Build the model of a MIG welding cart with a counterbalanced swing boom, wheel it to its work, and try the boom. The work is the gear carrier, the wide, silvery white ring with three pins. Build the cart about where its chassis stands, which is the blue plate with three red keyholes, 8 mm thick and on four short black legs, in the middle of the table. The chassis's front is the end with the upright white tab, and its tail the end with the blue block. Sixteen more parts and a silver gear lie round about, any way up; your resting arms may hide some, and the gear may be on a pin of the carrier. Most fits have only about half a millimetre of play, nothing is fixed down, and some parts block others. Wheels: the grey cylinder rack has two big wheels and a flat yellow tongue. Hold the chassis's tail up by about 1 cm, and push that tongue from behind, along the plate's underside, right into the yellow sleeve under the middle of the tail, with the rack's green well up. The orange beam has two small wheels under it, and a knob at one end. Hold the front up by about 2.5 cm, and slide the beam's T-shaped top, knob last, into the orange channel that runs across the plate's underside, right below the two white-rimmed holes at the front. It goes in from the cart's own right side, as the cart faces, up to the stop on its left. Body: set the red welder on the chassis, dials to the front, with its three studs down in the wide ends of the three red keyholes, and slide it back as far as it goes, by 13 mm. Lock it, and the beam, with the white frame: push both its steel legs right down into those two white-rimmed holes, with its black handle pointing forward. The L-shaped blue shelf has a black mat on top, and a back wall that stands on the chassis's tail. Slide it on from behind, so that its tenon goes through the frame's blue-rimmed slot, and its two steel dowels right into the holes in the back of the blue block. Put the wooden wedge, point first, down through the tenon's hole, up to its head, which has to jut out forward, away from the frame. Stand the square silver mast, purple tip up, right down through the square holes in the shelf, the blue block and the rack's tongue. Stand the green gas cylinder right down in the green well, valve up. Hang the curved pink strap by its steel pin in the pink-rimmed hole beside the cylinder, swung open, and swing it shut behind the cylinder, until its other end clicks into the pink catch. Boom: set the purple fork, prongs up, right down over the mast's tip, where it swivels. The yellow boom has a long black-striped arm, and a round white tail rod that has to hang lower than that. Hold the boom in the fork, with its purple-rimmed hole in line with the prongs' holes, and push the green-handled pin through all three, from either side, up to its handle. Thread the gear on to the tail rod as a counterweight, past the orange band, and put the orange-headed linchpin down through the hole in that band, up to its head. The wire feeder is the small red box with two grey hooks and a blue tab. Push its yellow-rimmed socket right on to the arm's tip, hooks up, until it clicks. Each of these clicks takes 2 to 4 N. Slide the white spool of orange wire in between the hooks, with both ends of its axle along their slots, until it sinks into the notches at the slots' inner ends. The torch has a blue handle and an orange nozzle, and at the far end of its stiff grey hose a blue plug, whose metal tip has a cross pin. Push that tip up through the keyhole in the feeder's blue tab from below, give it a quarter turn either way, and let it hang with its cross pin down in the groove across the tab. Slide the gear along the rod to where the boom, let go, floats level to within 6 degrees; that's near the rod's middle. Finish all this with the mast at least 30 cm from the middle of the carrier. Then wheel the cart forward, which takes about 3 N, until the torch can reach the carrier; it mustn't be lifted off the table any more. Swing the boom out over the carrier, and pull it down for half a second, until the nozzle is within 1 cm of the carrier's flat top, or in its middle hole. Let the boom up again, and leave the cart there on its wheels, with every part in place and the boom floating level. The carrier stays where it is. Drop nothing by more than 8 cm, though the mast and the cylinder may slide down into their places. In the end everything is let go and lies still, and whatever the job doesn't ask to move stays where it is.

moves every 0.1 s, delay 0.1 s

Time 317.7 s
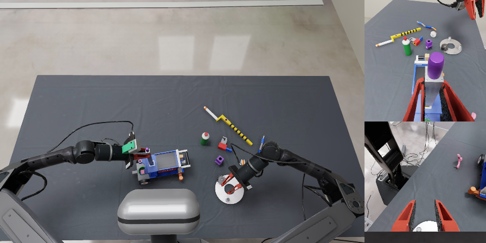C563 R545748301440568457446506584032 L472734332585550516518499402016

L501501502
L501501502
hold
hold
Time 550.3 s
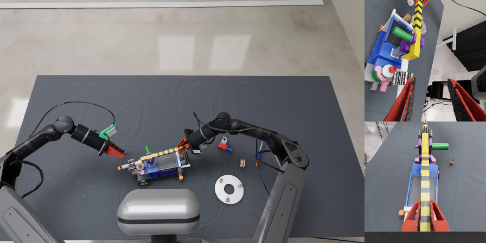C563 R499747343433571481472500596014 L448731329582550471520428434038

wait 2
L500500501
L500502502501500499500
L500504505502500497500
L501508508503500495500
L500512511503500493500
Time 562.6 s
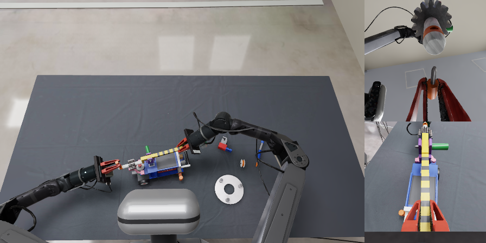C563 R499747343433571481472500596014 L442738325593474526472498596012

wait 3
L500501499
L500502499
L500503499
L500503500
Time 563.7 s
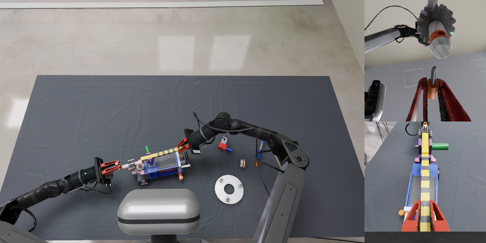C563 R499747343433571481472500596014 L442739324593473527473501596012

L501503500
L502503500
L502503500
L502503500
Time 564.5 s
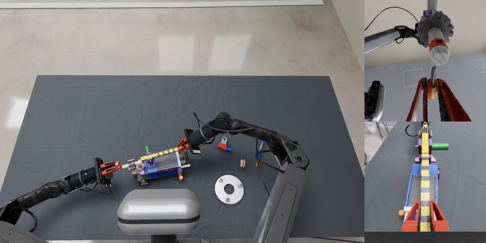C563 R499747343433571481472500596014 L442741324593473527472501596012

L502501501
L502500500
hold
hold
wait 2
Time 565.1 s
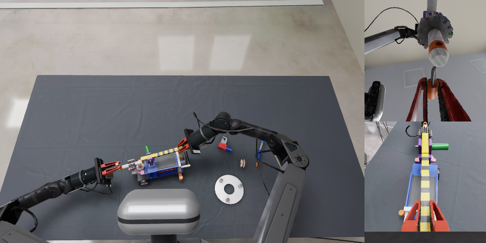C563 R499747343433571481472500596014 L442741324593473527472501596012

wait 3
L500501501
L501502501
L501502501
L501502501
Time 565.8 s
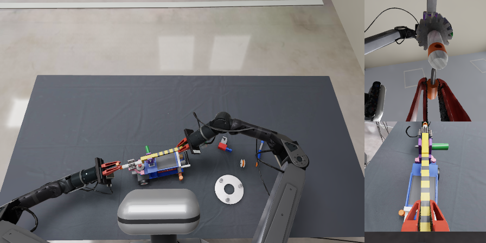C563 R499747343433571481472500596014 L442741324593473527472500596012

L500503501
L500502500
hold
hold
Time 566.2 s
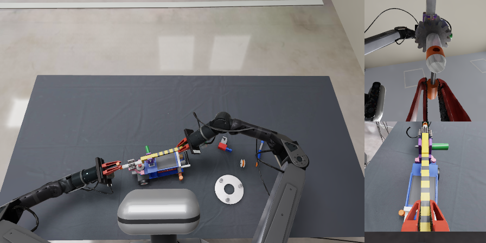C563 R499747343433571481472500596014 L442742324593473527472500596012

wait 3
L500501500
L500502500
L500503500
L500503500
hold
L500502501
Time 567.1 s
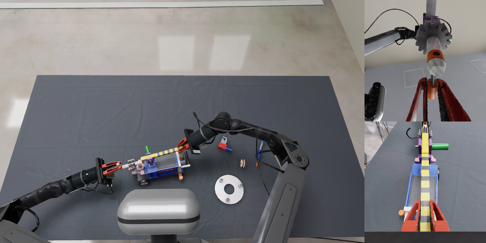C563 R499747343433571481472500596014 L442743324593473527472500596012

L500502500
L500503500
L500503500
L500504501
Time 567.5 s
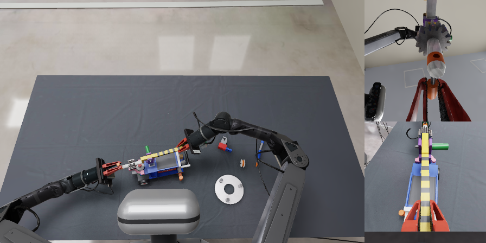C563 R499747343433571481472500596014 L442743324593473526473500596012

L500504500
L500503500
L499503500
L499504500
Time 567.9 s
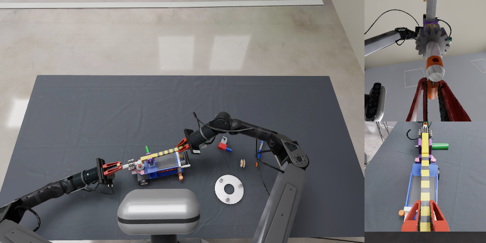C563 R499747343433571481472500596014 L443744324593473526473500596012

L499504500
L499504500
L500504500
L500504501
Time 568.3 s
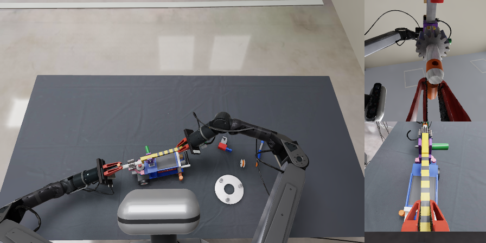C563 R498747342433571481472500596014 L443745324593473526473500596012

L499503501
L500502500
L500503500
L500503500
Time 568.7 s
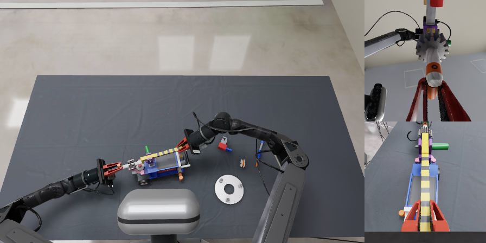C563 R498747342433571481472500596014 L443746324593473526473500596012

L499503500
L499503500
L500504501
L500503501
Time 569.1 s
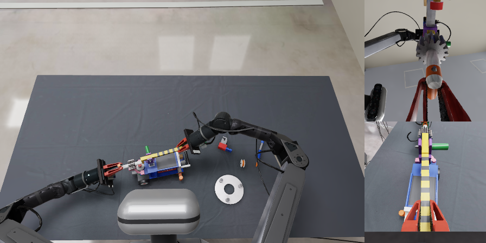C563 R498747342433571481472500596014 L443747324593473526473500596012

L500502500
L499502500
L500503500
L500504501
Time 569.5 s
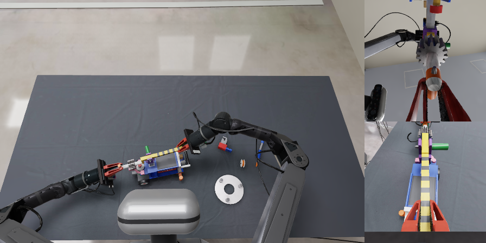C563 R498747342433571481472500596014 L443748324593473526473500596012

L500504500
L500504500
L500503500
L500503500
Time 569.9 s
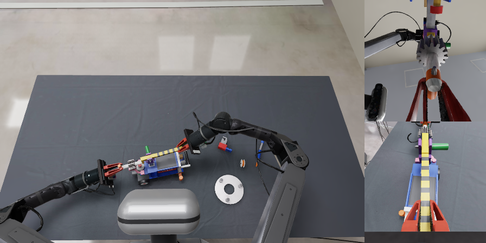C563 R498747342433571481472500596014 L443748324592472526473500596012

L500503500
L499503500
L500503500
L500503500
L500503500
L499502501
L499502501
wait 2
L500501500500500500524
L500501500500500500524
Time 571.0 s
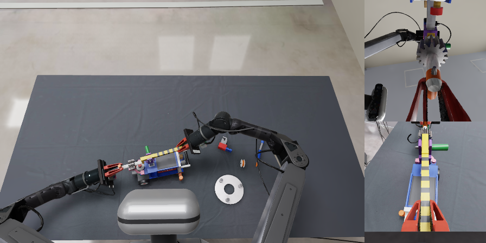C563 R498747343433571481472500596014 L443749324593472526473500596014

L500499500500500499518
L501494500
L501495500
L501496500
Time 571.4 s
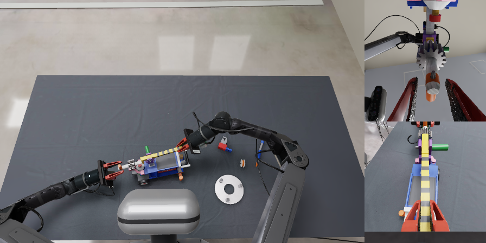C563 R498747343433571481472499596014 L442750324593474527472500596034

L501497500
L495499498
L489501496
L486503496
L487501494502501501500
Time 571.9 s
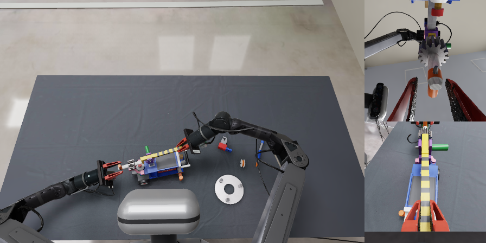C563 R498747343433571481472499596014 L442749324592471526473500596034

L488498491503502501500
L488496489503502501500
L489496491502501501500
L496484481507505501500
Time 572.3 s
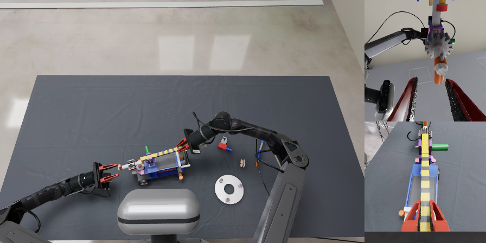C563 R498747343433571481472499596014 L438748320593471522476496597034

L503471469513509502500
L506467464516511502500
L505470465517511503500
L504480474513508503500
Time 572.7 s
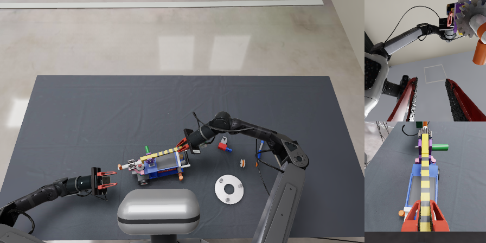C563 R498747343433571481472499596014 L440740308596471505489480597034

L502487483509505502500
L501492487508503501500
L501493486507504501500
L501493486507504502500
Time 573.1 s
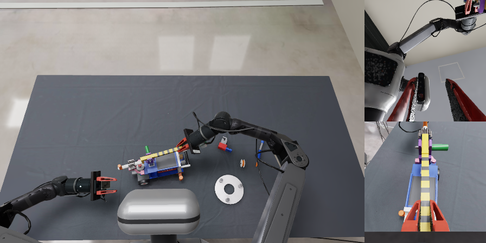C563 R498747343433571481472499596014 L442735301596473494497467594034

L500494491505502501500
L500495491505502501500
L501496488507504502500
L501495485508505502500
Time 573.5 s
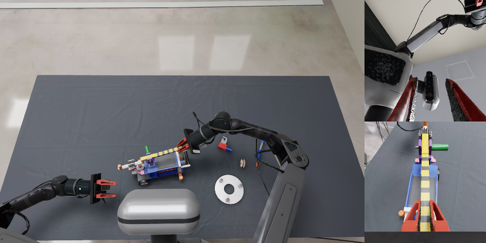C563 R498747343433571481472499596014 L443733296596475487502460592034

L501494485508504502500
L500495488507503501500
L500496488507503501500
L500497487508504502500
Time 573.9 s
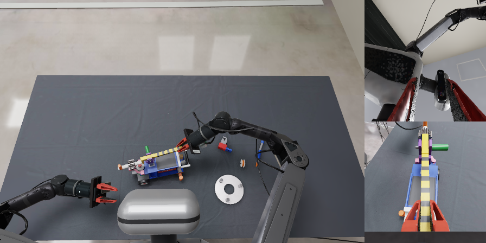C563 R498747343433571481472499596014 L444732291595479479508452587034

L500497485509505502500
L500497485509505502500
L500498491506503501500
L500498490507503501500
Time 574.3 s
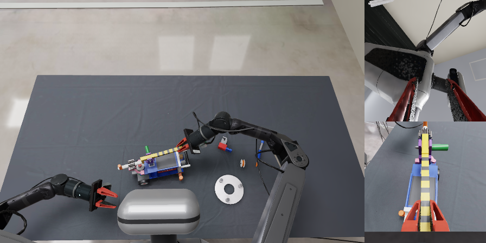C563 R498747343433571481472499596014 L445731285594483471515443581034

L500500487509504502500
L500499484510505502500
L499499488508504502500
L499500488509504502500
